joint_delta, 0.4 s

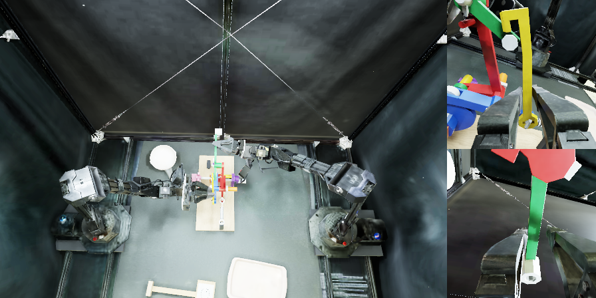R joints -43 12 22 -51 -50 -66, 272 25 270, 9 100 1, -27 1 96, 21. L joints 26 8 54 28 -66 -35, 110 32 178, 1 -100 1, -92 -1 39, 10. Camera -218 11 1249, 43 -1 -90, 2 -100 2

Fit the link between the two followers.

R500500500500500500499 L506501498507503477490
